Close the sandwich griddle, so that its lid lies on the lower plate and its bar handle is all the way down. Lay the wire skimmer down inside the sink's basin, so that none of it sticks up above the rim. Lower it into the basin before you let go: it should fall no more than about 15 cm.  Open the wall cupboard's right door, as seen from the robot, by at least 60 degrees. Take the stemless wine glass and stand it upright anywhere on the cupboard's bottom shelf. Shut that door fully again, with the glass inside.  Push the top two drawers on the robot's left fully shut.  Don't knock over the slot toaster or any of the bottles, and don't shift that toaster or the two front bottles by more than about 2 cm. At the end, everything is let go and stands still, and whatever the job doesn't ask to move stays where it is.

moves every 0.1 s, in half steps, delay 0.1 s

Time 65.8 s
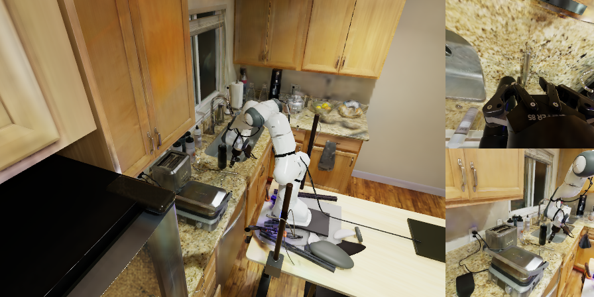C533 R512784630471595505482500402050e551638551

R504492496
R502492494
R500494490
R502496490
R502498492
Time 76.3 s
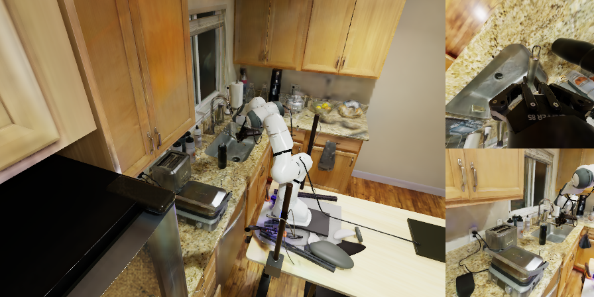C533 R529770685471595514413480455020e556654570

R465690569482512508490
R465696555484508508490
R465698543484506508490
R469694529486504506490
R476688522488502506490
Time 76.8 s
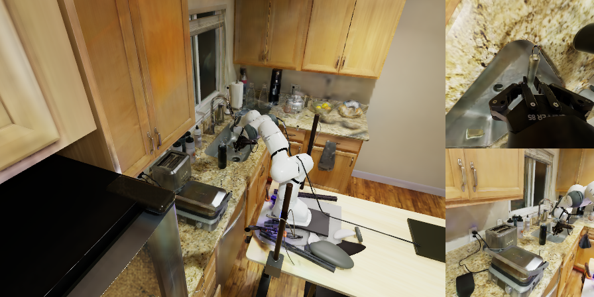C533 R525800691472596505411476461020e555681582

R482668514490502506490
R488650508492500506490
R492620506494500506490
R494598504496500506490
R496570504498502506490
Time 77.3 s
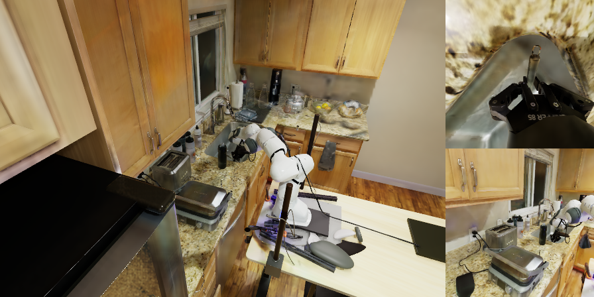C533 R523822691473596501411475462020e557703586

R496548502498502508490
R498536500498502508490
R500528498496502508490
R502528496496502506490
R504530494496502506490
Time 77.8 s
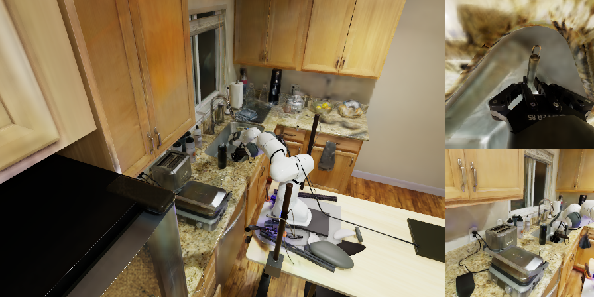C533 R522824692472596501411474462020e559710586

R504530494
R502524496
R498512500
R496500502
R496494502
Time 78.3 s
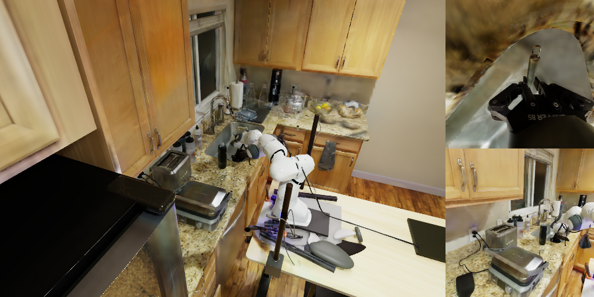C533 R523829692470595500412472463020e561714586

R498492500
R500496498
R502498496
R502498496
R502498496
R502498496
R502498496
R502498496
R502498496
R502498496
R502498496
R502496498
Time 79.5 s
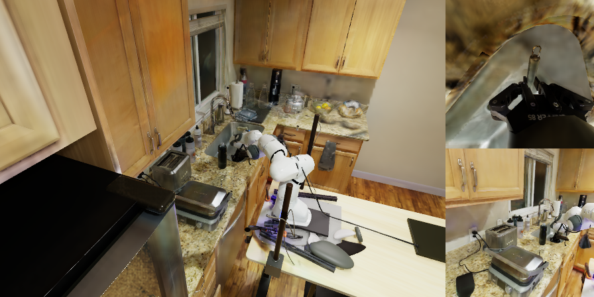C533 R523828692469595500412472463020e561714586

hold
hold
hold
hold
hold
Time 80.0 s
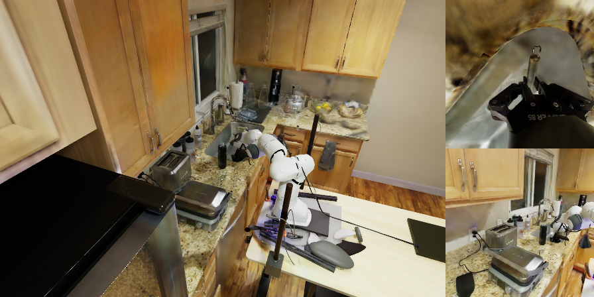C533 R523827691470595499412472463020e561713586

hold
hold
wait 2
R500502502502500500530
R500502502502500500530
R500502502502500500530
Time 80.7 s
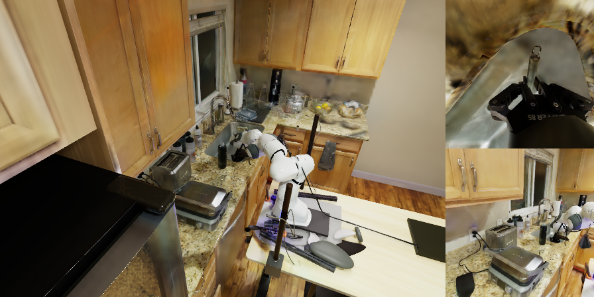C533 R523828691470595499412472463029e561713586

R500502502502500500521
R502504500502500500511
R502504500
hold
hold
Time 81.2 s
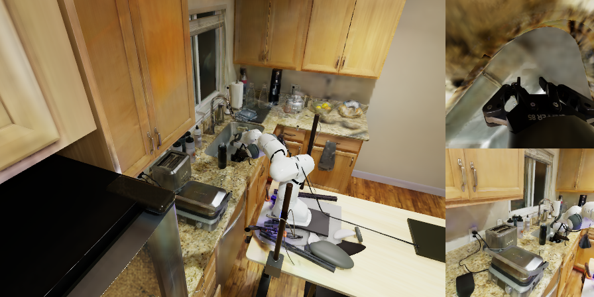C533 R523828692470595500411472463050e561713586

hold
hold
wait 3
R500476500
R502452502
R508408502
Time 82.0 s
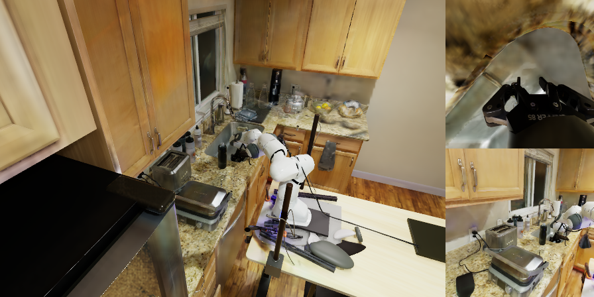C533 R523826692470595501412472463050e560708586

R512374498500500500500
R520350492502498500500
R526338482502498498500
R533334471504496498506
R535336463506496496506
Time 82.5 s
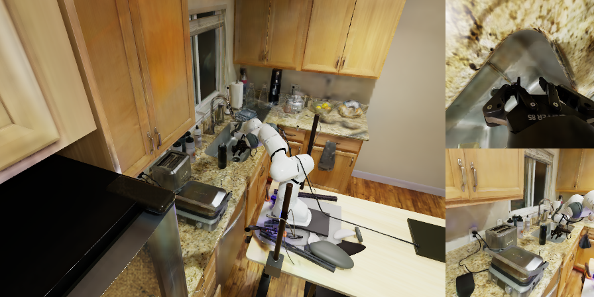C533 R526801695470595504412474460052e558688585

R539342455506494496519
R541348451508494494515
R539368451508492494526
R537386455508492492516
R527426464504494492514
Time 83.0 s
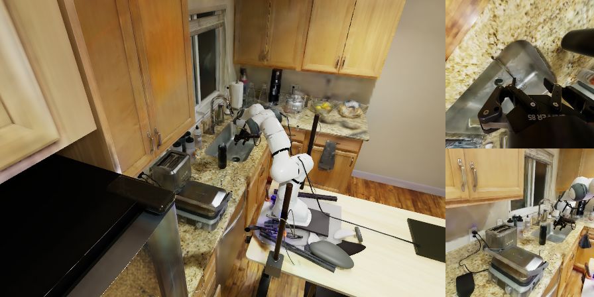C533 R531774689470595508413476456078e557663577

R518460478502496494507
R512486490502498494500
R510500502502498494500
R508502508502498494500
R506500514504498494500
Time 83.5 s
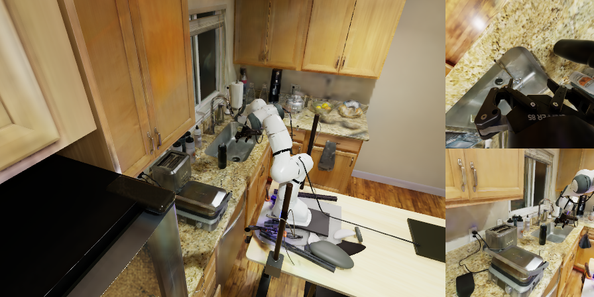C533 R533769685471595507414477455085e558655573

R504496514
R500496514
R500498510
R498498508
R498498508
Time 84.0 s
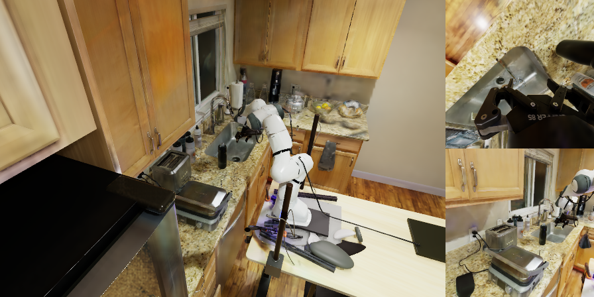C533 R533769686473596509414480454085e558655573

R498500506
R500502504
R500504502
R500504502
R500506502
R500506502
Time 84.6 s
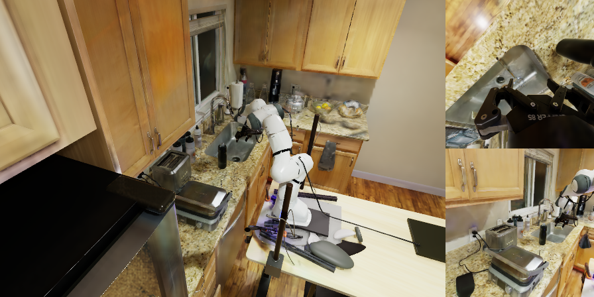C533 R533768687473596509414480454085e558655573

R500504502
hold
hold
hold
hold
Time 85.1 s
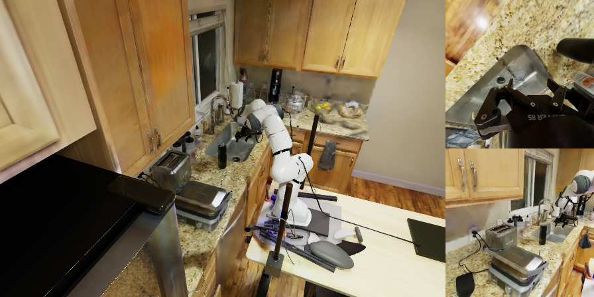C533 R533769687473596509413480454085e558656573

hold
hold
hold
hold
hold
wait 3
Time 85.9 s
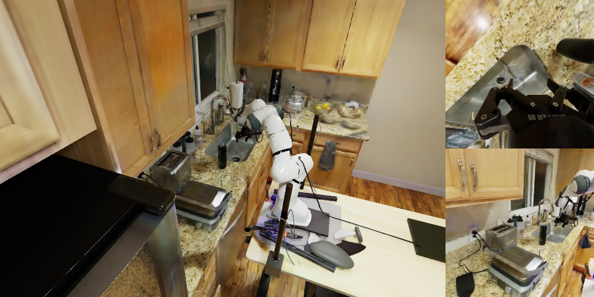C533 R533769687473596509413480454085e558656573

hold
hold
hold
hold
hold
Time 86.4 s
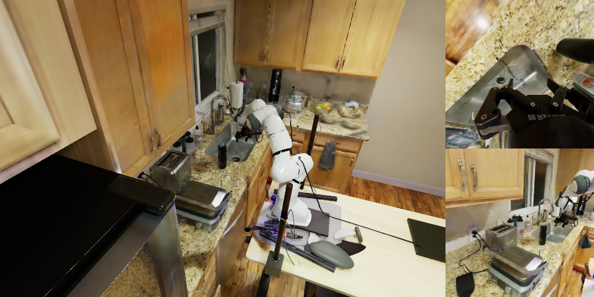C533 R533769687473596509413480454085e558656573

done
